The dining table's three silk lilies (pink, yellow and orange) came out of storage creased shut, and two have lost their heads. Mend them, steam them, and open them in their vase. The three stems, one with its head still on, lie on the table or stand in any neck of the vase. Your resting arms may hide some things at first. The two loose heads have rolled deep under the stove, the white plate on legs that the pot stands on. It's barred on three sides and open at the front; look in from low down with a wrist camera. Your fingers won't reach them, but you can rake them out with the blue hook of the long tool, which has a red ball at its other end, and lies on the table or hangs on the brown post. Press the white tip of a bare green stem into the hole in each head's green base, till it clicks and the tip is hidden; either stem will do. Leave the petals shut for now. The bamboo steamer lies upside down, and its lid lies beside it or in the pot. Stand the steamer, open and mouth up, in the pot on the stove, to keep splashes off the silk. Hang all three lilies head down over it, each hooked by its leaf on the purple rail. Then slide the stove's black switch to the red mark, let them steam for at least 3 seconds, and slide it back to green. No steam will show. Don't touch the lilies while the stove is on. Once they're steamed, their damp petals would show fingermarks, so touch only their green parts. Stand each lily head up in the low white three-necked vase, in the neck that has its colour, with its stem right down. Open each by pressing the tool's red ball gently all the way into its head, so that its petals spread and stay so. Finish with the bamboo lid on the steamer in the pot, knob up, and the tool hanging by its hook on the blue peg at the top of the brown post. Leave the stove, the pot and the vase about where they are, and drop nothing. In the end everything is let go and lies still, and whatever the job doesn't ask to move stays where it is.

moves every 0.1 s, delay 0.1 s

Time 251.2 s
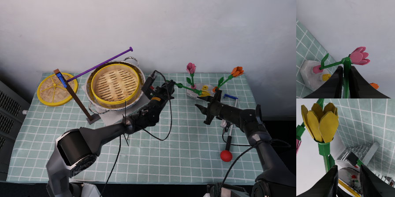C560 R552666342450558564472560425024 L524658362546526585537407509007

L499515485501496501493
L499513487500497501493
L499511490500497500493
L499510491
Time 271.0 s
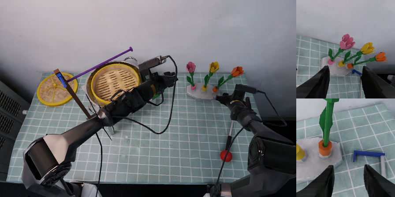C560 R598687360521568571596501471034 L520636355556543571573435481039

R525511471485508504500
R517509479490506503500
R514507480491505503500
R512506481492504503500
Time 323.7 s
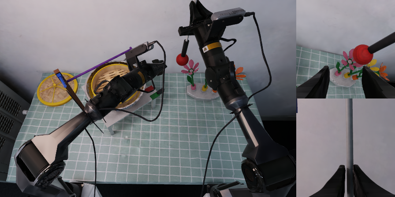C560 R532576376473467590596499528008 L507626361550543576576437486040

R490482473504495503492 L473482505500498503500
R489482470505495503492 L469481505500498503500
R487479464505494503492 L464477506500498503500
R490482471505495503492 L472481503500499503500
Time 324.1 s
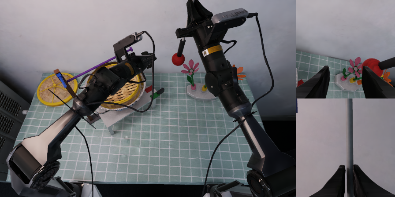C560 R528570368469462587594500533008 L497620364546544577579439488040

R491482470505495503492 L471482502500499503500
R491483467505494503492 L468483502500499504500
R489482463505493504492 L464482502500500504500
R492485471504495503492 L471485502
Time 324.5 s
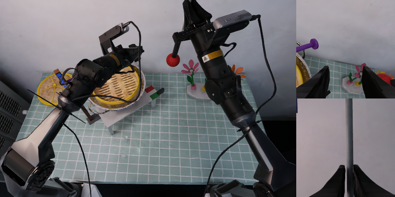C560 R524564358464456583592500540008 L487614366543546578581442490040

R491485471504494504492 L471487502500500503500
R488487469505493504492 L467488502501500503500
R484486465505492505492 L462488502501500504500
R488489472504494504492 L470489502501500503500
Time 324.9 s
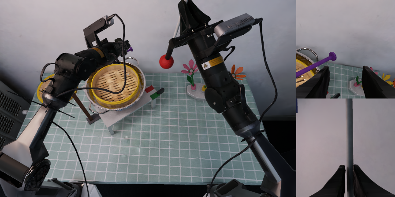C560 R519559348460451577588501547008 L476610368541546579583444490040

R484492475503493505492 L470491502501499503500
R477495477502492505492 L467493503501499503500
R471496476502491506492 L461493503501499504500
R478498482502493504492 L470494502501499503500
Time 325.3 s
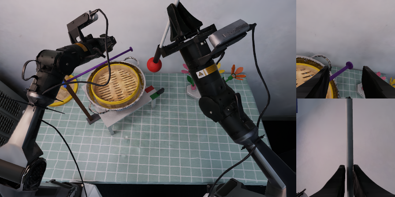C560 R511555339455446571583504556008 L464607370537547580585447491040

R475504490500495504492 L470495502501499503500
R468510495499495503492 L467496503502498502500
R461514496498495503492 L461497503502498503500
R471511498498496502492 L470498502501498502500
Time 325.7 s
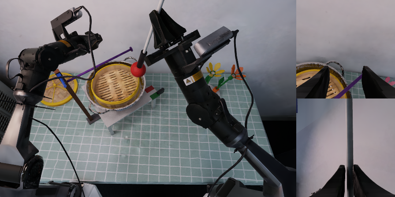C560 R501556334452443567578507562008 L452606371534546582586450493040

R473510497498497502492 L470502502501498502500
R471511496498498502492 L467506503500497502500
R467514496497498502492 L461506504501496503500
R474512498 L470505503501497502500
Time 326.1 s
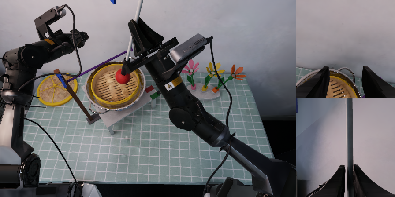C560 R490560333449444566574510566008 L440605373529545584588452495040

R474514498497499500492 L471508505501497502500
R472516496497499500492 L468509507501496502500
R468518494497499500492 L463511509502495502500
R475515495 L470509508502495501500
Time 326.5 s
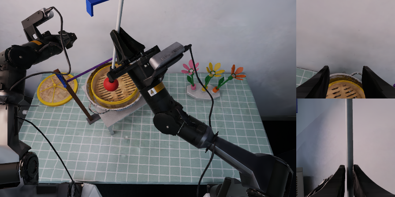C560 R479566331447447566572513568008 L429607375524545586589455499040

R475517494497500499492 L471515511501494501500
R474518493497501499492 L469520513501493501500
R471520491496501499492 L464525515500492501500
R477517493497500499492 L471522513500494501500
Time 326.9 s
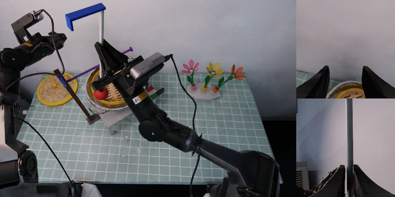C560 R469572329446450567572514568008 L419610377517543589590457504040

R478519493497501498492 L472526514499494501500
R477521491497501498492 L472529514499493501500
R474525489497501497492 L468534515499491501500
R479520491497501498492 L475529513499493501500
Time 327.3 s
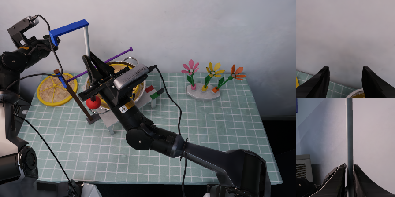C560 R461579326444454569572515568008 L410616381509542590590458510040

R480523492498501497492 L477531512499493501500
R481526492498501497492 L478534512499493502500
R479530490497501496492 L475540514499491502500
R483525492498501496492 L480533511499493502500
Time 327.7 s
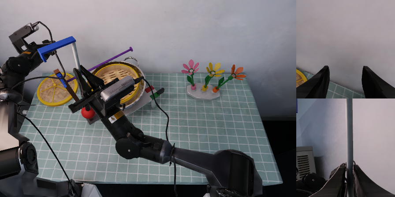C560 R453587322443458570572515568008 L402625384501543590590460518040

R484530494498501495492 L481535509498493502500
R485534495498501495492 L481538508498493503500
R484540494498501495492 L480544509498492503500
R486534495498501496492 L485537507498494503500
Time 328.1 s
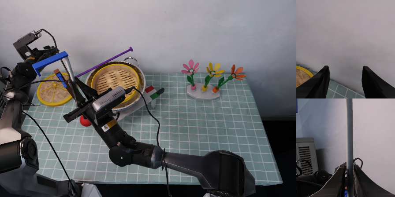C560 R447596320441462571573513567008 L396635387492543590590463525040

R489535497499500496492 L486538505498494503500
R493538500499500497492 L485539503498494504500
R493543501499499497492 L483544503498493506500
R494534500499499497492 L488538502497494504500
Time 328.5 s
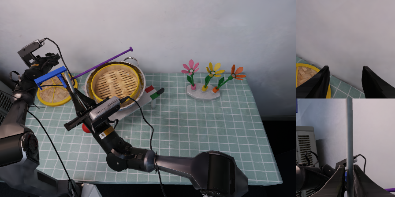C560 R444608319440466572573511567008 L390646388484544588589468532040

R498534503499498497492 L489538499497495505500
R502536506500497498492 L489540497497494506500
R504541508500496499492 L487545495497494507500
R504534509500497499492 L490538496497496506500
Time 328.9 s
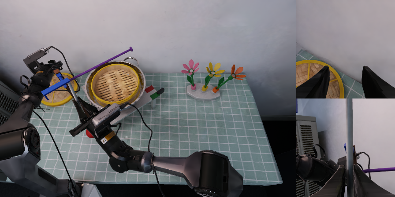C560 R442620319436469570571510569008 L386657387474545586588474540040

R504519507 L491538493497496506500
R503506503 L491539490497496508500
R504500502 L490542488497495509500
R504500502 L492536490497496507500
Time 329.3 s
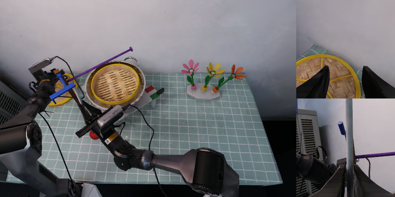C560 R443627320434470569570511571008 L382669384466544583587482545040

R503500502 L494531490497497507500
R503500502 L496526490497498507500
R503500502 L497524489497498507500
R503500502 L499522490497499506500
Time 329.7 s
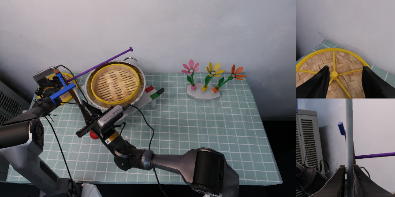C560 R443627320435469569570510571008 L379678380459543580586491549040

R502499501 L499519492498499505500
L499517493498499504500
L500516494498499503500
L501515495498500503500
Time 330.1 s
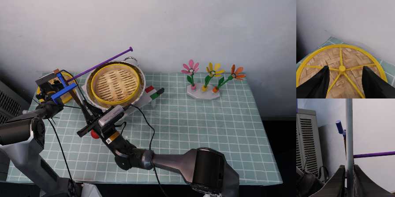C560 R443628321435470569570510570008 L377681378455542579586495551040

L501515495498500503500
L501515494498500503500
L501513495
L502511497
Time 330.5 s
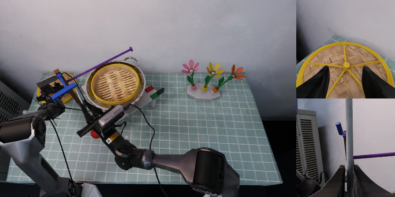C560 R444627321435469569570510571008 L377684376453541578585497552040

L503508499
L503507499
L503508499
L503508499
L503506500
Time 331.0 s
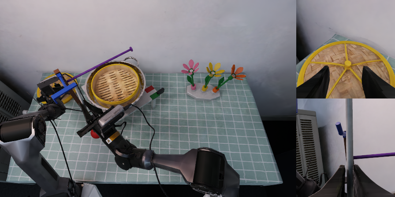C560 R444627321435469569570510571008 L377685376453541578585498552040

L503504500
L502502500
hold
hold
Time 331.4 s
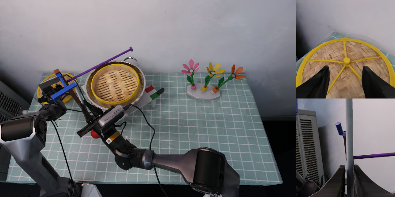C560 R444627321435469569570510571008 L377686376454542578586499551040

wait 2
R495501507
R491501514
R487501520
R484505522
R482507522499499497492
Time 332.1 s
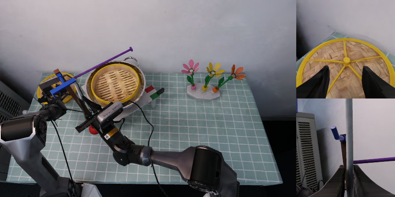C560 R442626325436467569571510570008 L377686376453542578586499551040

R482507521499499497492
R482507521499499497492
R483506521
R487506515
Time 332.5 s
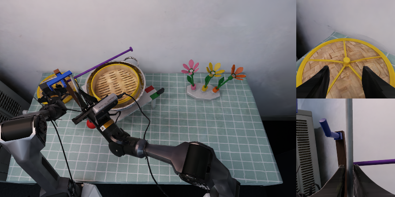C560 R438626332435468569571509570008 L377686376454542578586499551040

R492506508
R495506503
R494511501500500498492
R493515501
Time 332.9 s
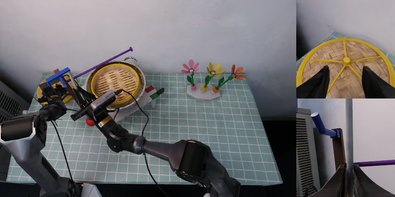C560 R436627334435469569571509570008 L377686376454542578586499551040

R493515500500500497492
R494513499
R495510498
R495511498501499499492
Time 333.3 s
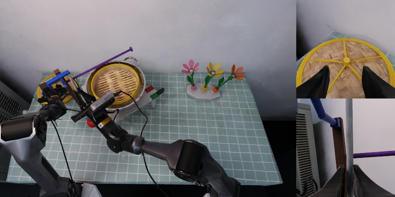C560 R435631335434470569571508570008 L377686376454542578586499551040

R495510498
R495511497501500498492
R495512497
R495513497501500498492
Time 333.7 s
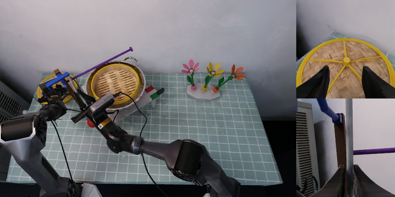C560 R434632335434470569571506570008 L377686376454542578586499551040

R496511498
R497509498
R497507498
R497506498
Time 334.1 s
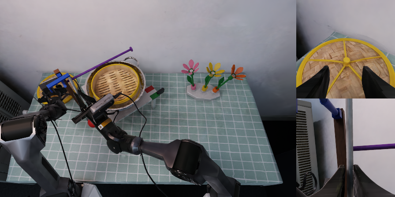C560 R434634335434470569571506570008 L377686376454542578586499551040

R497506498
R497506498
R498505498
R498503498
R499502498
hold
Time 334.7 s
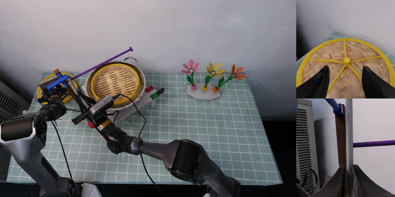C560 R433635334434470569571505570008 L377686376454542578586499551040

hold
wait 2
R500500501500500500526 L494510510
R500500500500500500526 L488519519
R500500500500500500519 L489515518
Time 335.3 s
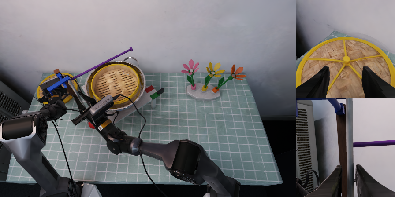C560 R433635334434470569571505570022 L377689377454543578586500551040

L486513520
L483513523
R509506490 L483512522
R519512480 L486509518
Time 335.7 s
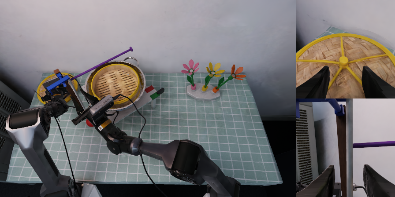C560 R434635334434470569571505570033 L374697384455543578586500550040

R519510480 L489502512
R526502483499500502500 L490500512
R534496487499502502500 L489501512
R531494491499502503500 L491501510
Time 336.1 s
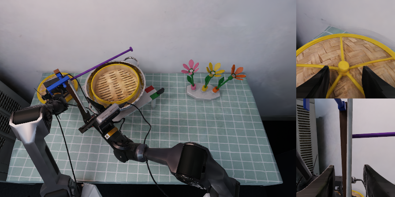C560 R440639327433471569571502570033 L372700388454543578586501550040

R532488498500504503500 L493500506
R535484505500505503500 L495498504
R540481509500506503500 L496496503
R531485509499505503500 L496496503
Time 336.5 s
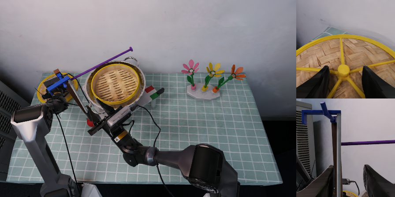C560 R450635325436469570573503568033 L371701389454542578586501551040

R533486512499506502500 L496496502
R536485513499507502500 L496496502
R542483514500508501500 L497498501
R533487511500506501500 L498498501
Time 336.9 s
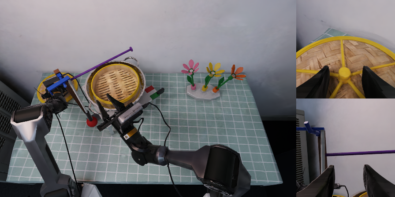C560 R461629327440467573576504564033 L370700389454542578586500551040

R533487511500506501500
R536486511500507501500
R541483513500508501500
R532488511500506501500
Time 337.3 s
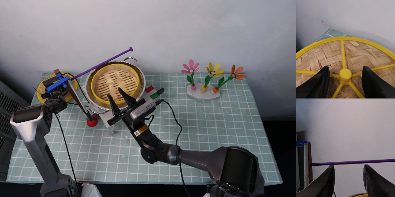C560 R471623329445465576580504560033 L370700390454542578586499551040

R531489511499506500500
R534489511499506500500
R539486512499507500500
R530491510499505499500
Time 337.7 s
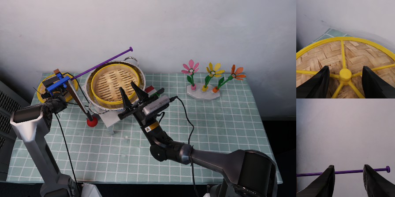C560 R482617332451463579584505554033 L370700390454542578586500551040

R530491510499505499500
R532491511498506499500
R537488512499506499500
R528491509499505499500
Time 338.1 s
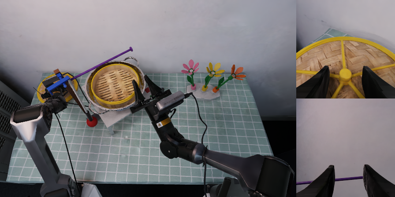C560 R493611334457461581587505549033 L370700390454542578586500551040

R529491509499505499500
R531490509499505499500
R537487511499506499500
R527491508499504499500
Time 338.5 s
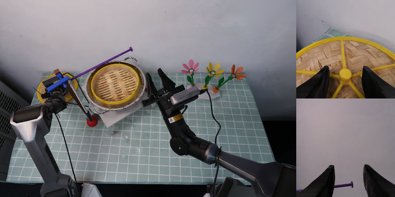C560 R504606336462460584590506543033 L370700390454542578586500551040

R527491508499504499500
R530491509499504499500
R534489510499505499500
R527491508499504500500
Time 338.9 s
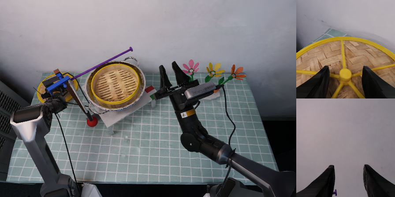C560 R515600339468458585592505538033 L370700390454542578586500551040

R522493506498503500500
R520494506
R519494506498502500500
R516494505
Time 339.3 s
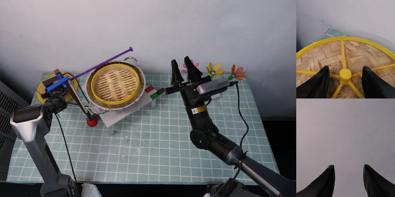C560 R523597340471458586594505534033 L370700390454542578586500551040

R513495504499502501500
R511495504
R510495504
R509495504
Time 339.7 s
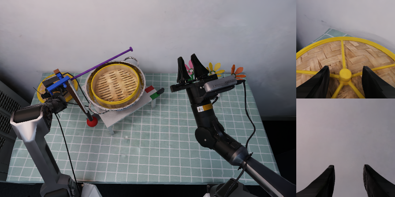C560 R527596341473458587595505531033 L370700390454542578586500551040

R509494503499501501500
R508494503
R506496502
R505498502
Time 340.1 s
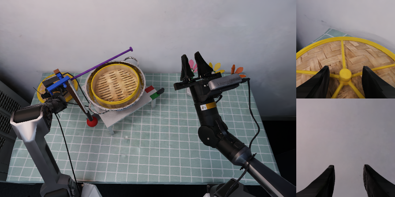C560 R530594342474458587595506531033 L370700390454542578586500551040

R503499502
R502499502
R501500502
R501499502
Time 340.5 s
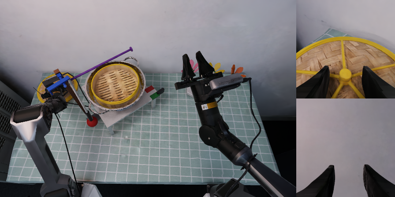C560 R530594342475458587595505530033 L370700390454542578586500551040

hold
hold
hold
hold
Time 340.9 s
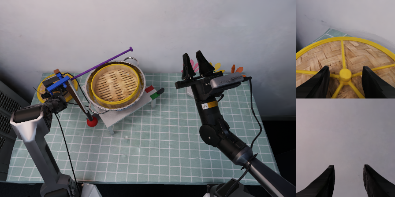C560 R530594342475459587595506530033 L370700390454542578586500551040

hold
L500500500500500500460
L500500500500500500460
L500500500500500500475
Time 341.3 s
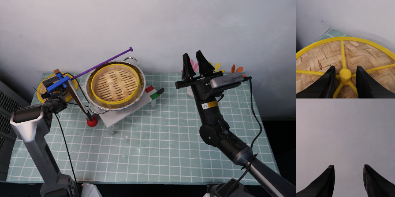C560 R530594342475459587595506530033 L370700390454542578586499551019

L500501500500500500487
L500500500500500500487
L500500500500500500487
L499487498502500501490
L499473496505500501490
L495460493507499502490
L491452491508498503490
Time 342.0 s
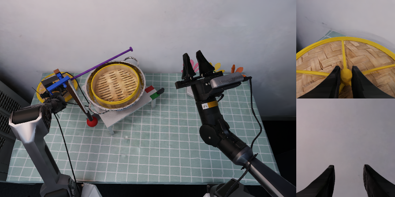C560 R530594342475459587595506530033 L370697389454541579586499551013

L483445488508497503490
L478441485508496502490
L478445484503498498490
L481450484499500495490
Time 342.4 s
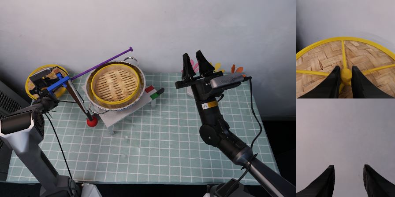C560 R530594342475459587595506530033 L364679386451534580584495554013

L490469489498501495490
L496482496
L499492500
L501495501
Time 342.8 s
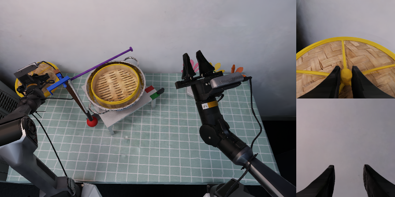C560 R530594342475459587595506530033 L360671382452538579584492554013

L501493502
L501493502
L500493502
L500494501
L500495501
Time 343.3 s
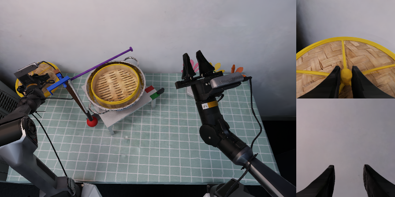C560 R530594342475459587595506530033 L360670382453538579584492554013

L500496501
L500498501
hold
hold
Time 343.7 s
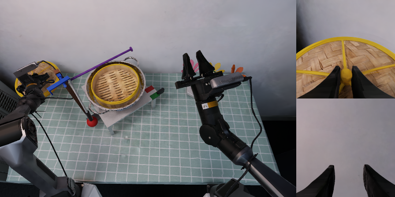C560 R530594342475459587595506530033 L360669382453538580584492554013

hold
hold
hold
L500488493497502496490
L499476486493505491490
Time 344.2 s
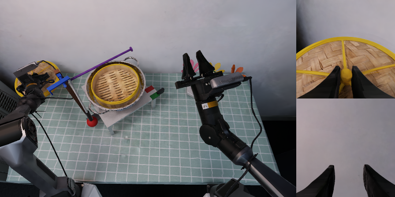C560 R530594342475459587595506530033 L360669382453537580584492553013

L505468478488505488490
L501479480490504491490
L505482477488506491490
L511479477488508491490
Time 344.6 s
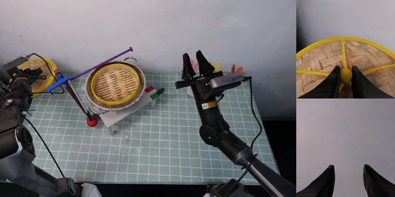C560 R530594342475459587595506530033 L362657378460547579586489550013

L518470476489510491490
L521457479492508495490
L521453480494508500490
L521452482496507502490
